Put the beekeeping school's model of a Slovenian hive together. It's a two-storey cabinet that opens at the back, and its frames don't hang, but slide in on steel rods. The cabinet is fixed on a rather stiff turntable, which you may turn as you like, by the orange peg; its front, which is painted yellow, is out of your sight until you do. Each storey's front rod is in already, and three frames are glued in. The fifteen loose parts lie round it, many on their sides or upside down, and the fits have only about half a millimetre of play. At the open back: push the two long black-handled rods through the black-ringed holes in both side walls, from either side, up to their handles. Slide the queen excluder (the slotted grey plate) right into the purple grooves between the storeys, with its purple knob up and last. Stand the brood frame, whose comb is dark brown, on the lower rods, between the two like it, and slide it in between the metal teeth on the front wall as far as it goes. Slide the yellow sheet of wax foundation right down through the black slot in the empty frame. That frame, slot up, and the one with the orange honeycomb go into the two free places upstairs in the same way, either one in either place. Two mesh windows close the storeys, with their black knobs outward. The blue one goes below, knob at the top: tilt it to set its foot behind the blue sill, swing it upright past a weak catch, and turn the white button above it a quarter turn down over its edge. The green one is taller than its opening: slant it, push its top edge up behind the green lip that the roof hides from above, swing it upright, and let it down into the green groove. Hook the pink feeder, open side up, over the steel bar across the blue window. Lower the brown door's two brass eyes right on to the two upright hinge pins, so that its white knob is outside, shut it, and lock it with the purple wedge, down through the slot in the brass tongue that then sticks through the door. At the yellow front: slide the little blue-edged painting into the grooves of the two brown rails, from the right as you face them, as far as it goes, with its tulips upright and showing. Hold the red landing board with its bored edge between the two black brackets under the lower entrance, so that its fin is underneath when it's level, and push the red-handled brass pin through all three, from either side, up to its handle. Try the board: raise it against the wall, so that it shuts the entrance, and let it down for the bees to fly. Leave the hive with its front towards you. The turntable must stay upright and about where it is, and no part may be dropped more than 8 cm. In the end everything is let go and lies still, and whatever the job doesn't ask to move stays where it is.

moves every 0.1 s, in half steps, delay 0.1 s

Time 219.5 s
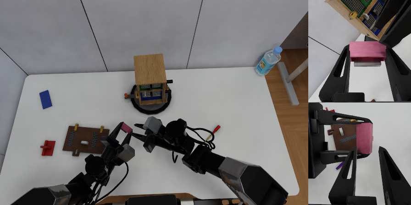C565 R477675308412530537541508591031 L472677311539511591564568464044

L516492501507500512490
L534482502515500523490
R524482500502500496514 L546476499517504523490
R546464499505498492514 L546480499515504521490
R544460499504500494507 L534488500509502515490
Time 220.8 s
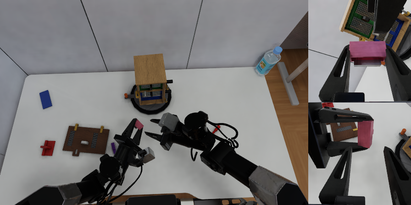C565 R491665308414536536539501592044 L484669312536503593540590482044

R490504507500500498500 L520494497506502506490
R490504507 L518494499505502508490
R490502507500500498500 L520492497505502508490
R492500503 L514496499
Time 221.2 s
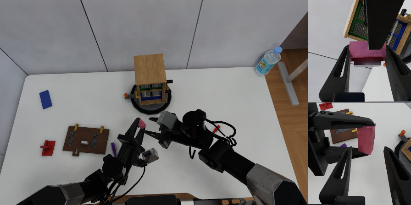C565 R490666309414537536539501592044 L486667312536501593535592485044

R494500502 L510502499
L506504498
L504502498
L504502498
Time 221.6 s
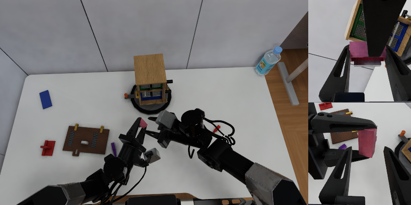C565 R489666309414537536539501592044 L487667312536501593535593485044

L504502498
hold
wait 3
R490504503502500498492
R484508507502502498492
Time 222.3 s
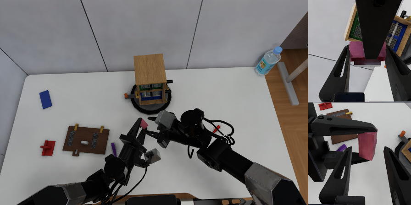C565 R488666310415537537540499592039 L487667311537501593534593485044

R480510507
R482506507
R486502507
R488502507
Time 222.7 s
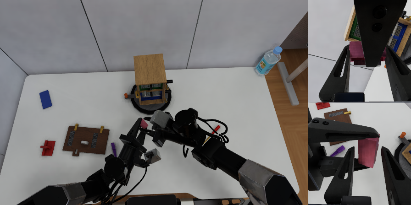C565 R485668311415538537540499592037 L487667311537501593534593485044

R486504505
R486506505
R492504503500500502463
R496500502502500502463
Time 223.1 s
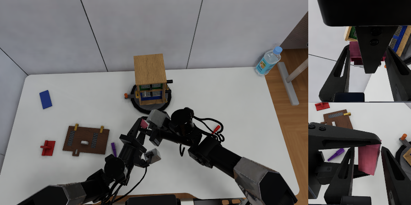C565 R483669312415538537540499592026 L487667311536501593534593485044

R498498500502500500474
R498496500502500502474
R498498500500500502474
hold
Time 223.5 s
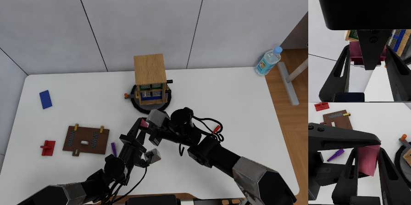C565 R483669312415537537540499592026 L487667311536501593534593486044

hold
hold
R500498500500500500514
R500498500500500500511
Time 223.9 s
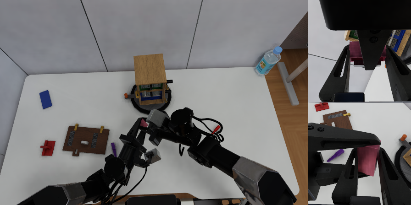C565 R483669312415537537540499592027 L487667312536501593534593486044

R500498500500500500508
hold
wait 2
R514498495
R525496492
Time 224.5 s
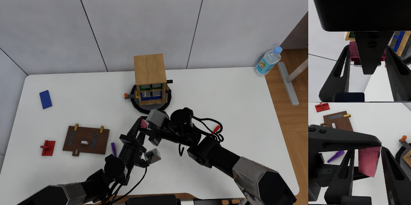C565 R483668312415537537540499592037 L487667312536501593534593486044

R529492492
R522496493
R516496493
R514496493
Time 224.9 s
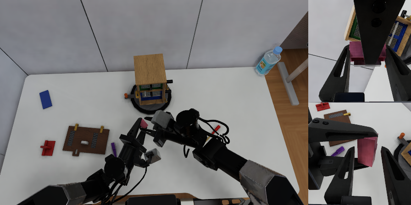C565 R487667311415537538540499592037 L487667312536501593534593486044

R514494493
R514494493
R514494493
R512496495
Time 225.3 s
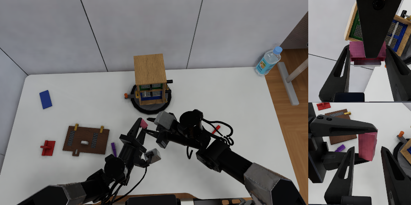C565 R489666309415537538540499592037 L487667312536501593534593486044

R508498497
R504502498
R504502498
R504502498
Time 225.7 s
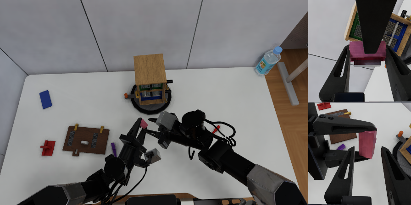C565 R490665309415537538540499592037 L487667312536501593534593486044

hold
hold
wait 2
R496502504498500500508 L500500502498498500490
R490504507498498500508
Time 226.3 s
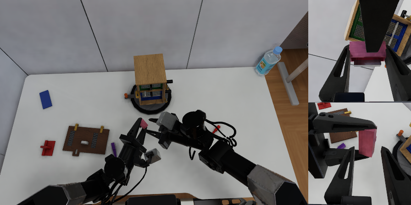C565 R490666309415537537540499592039 L487667312536502593534593485044

R492502505498498500505
R496502506
hold
R498498502
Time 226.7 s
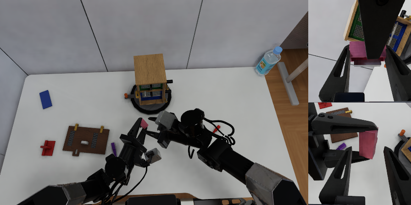C565 R489666309415538536539500592044 L487667312536502593534593485044

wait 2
R486504503502500502492
R478506505502498502492
R478510503
R482508505
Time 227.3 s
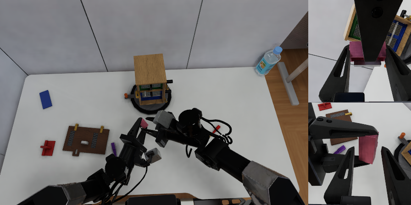C565 R487667310414537536538499592037 L487667312536502593534593485044

R484504505
R486502505
R488504503
R486504505
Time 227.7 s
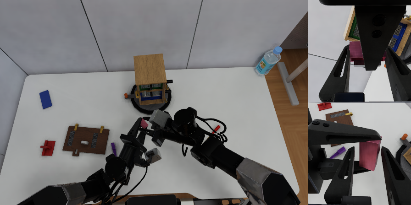C565 R484668311414537536538499592037 L487667312536502593534593485044

R486504505
R492502503500500500463
R498500502500502500463
R500498500500500502474
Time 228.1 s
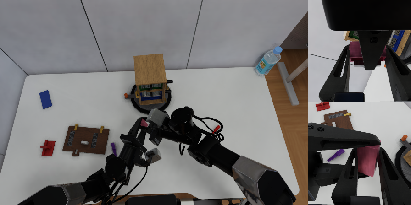C565 R483669312415537536539499592026 L487667312536502593534593485044

R500498498500500502474
R500496500500500502474
R498496500
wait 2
R500498500500500500514
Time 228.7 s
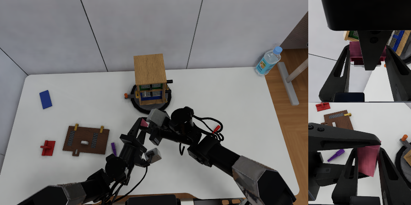C565 R483669312415537536539499592026 L487667312536502593534593485044

R500498500500500500511
R500498500500500500508
hold
hold
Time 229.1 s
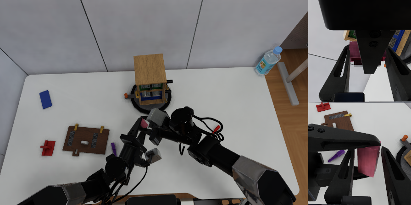C565 R483669312414537536539500592037 L487667312536502593534593485044

hold
R512498495
R523496489
R527494488
R520496493
R516498495
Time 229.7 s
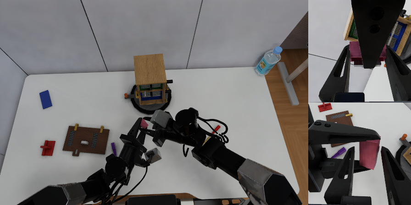C565 R486667310414536536539500592037 L487667312536502593534593485044

R514498495
R516496495
R516496495
R516496495
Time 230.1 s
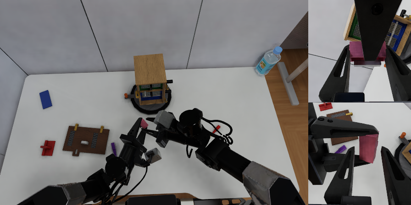C565 R489666310414536536539500592037 L487667312536502593534593485044

R514498495
R508500499
R504502500
R502504500
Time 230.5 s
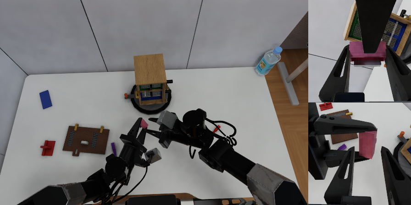C565 R490665309414536536539500592037 L487667312536502593534593485044

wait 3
R505504488505500514500 L489500491493500491490
R508506476508502531500 L477500480487500483490
R510514469508502537500 L471494476487502481490
R506516468508500533500 L473492476489502483490
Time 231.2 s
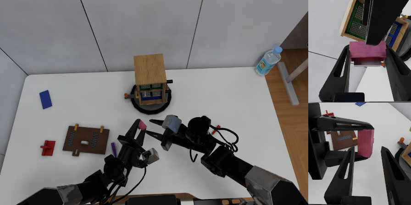C565 R491665307410518539540502592037 L484668310536506593543588478044

R504514476507498520500 L481492483493500490490
R493514490503498510500 L491494491
R486508499 L496498496
R482506501500500504500
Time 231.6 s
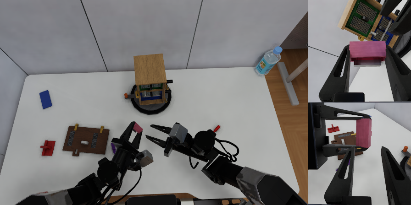C565 R491667304408508538539503592037 L482667308536507593547585475044

R484502503502502506500
R484502503502500506500
R484506501502500506500 L500500500
R490504501
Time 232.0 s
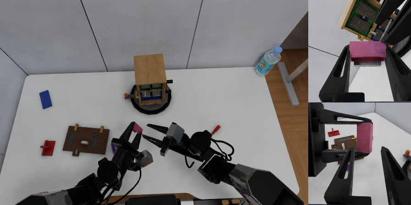C565 R488667305408503539539503592037 L482667308536507593547585475044

R494504498
hold
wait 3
R488496503500502500495
R477494509502504500495
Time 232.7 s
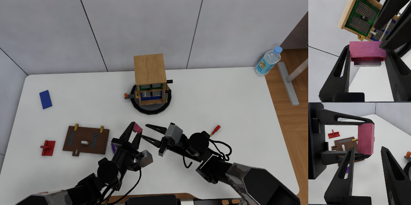C565 R486667305409503541541503591034 L482667308536507593547585475044

R476494506
R480498507
R484498507
R486500505502502498500
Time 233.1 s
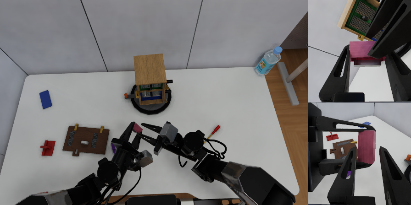C565 R483666306409502541541503591032 L482667308536507593547585475044

R486500505
R486500505
R488500507
R492504503498500500468
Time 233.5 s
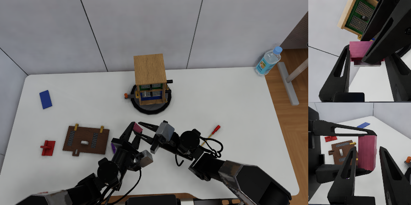C565 R481666307409503542542502591032 L482667308536507593547585475044

R496506500498500500468
R498504500500500500477
R500502502500500500477
R500502502500500500477
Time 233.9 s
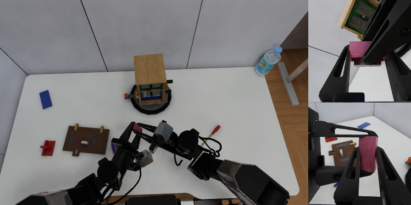C565 R480666307409503541541502591024 L482667308536507593547585475044

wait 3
R500502500500500500514
R500502500500500500508
R500502500500500500506
hold
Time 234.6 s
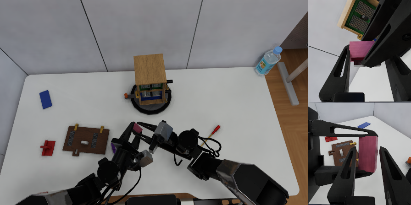C565 R480667307409503541541503591032 L482667308536507593547585475044

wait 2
R514498495
R525496492
R529494492
R520494495
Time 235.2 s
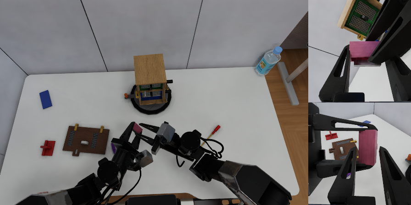C565 R483667306409503541541503591032 L482667308536507593547585475044

R516498495
R514500495
R514498493
R514496493
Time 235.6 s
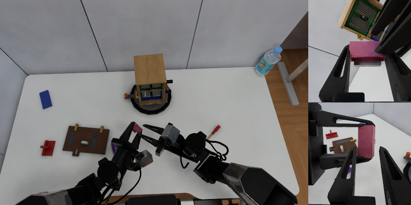C565 R486667305409503541541503591032 L482667308536507593547585475044

R514496493
R512498495
R508498497
R504498498
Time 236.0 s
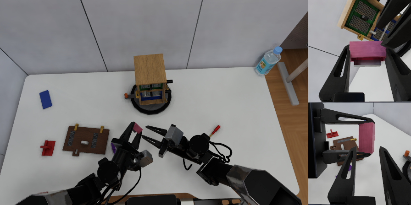C565 R488667304409503541542503591032 L482667308536507593547585475044

hold
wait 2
R496500504498498500507 L500502500500496500490
R491500509498496500508 L500504502498494500490
R493500510498496500505
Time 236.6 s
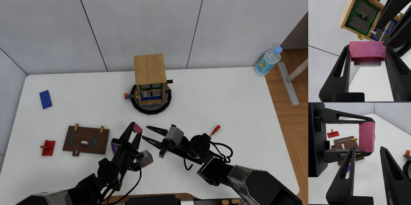C565 R488667304408503540540503592038 L482667307535507593547585476044

R495502508
hold
hold
hold
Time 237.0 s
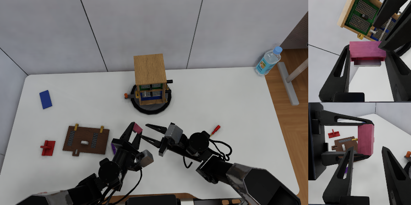C565 R487667305408503539539503592039 L482668308534508594547585476044

hold
R488500503500502500492
R478502503502502498492
R472502500502500498495
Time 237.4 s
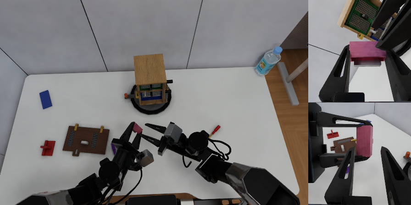C565 R485667306408503540540503591032 L482668308534508594547585476044

R478502501
R482500503
R484500503
R484500503
